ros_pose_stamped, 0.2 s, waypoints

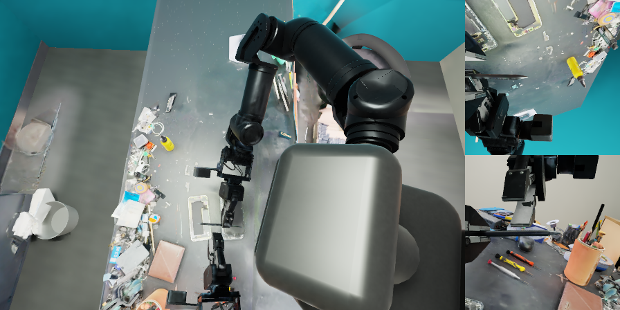R 198 27 160, -14 96 -26, 40 -19 -90, 6. L 213 85 193, 37 -82 -44, -19 -53 83, 35. Camera 178 26 897, 9 -28 -96, -95 -30 0
right_pose: {position: {x: 0.1976, y: 0.0274, z: 0.1601}, orientation: {x: -0.767, y: -0.205, z: -0.073, w: 0.604}}
right_gripper: {position: 0.0056}
left_pose: {position: {x: 0.2126, y: 0.0849, z: 0.1931}, orientation: {x: 0.848, y: 0.011, z: 0.215, w: 0.484}}
left_gripper: {position: 0.0348}

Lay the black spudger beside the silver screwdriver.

right_pose: {position: {x: 0.1966, y: 0.0285, z: 0.1627}, orientation: {x: -0.765, y: -0.206, z: -0.074, w: 0.606}}
right_gripper: {position: 0.0000}
left_pose: {position: {x: 0.2136, y: 0.0839, z: 0.1950}, orientation: {x: 0.848, y: 0.010, z: 0.217, w: 0.484}}
left_gripper: {position: 0.0354}
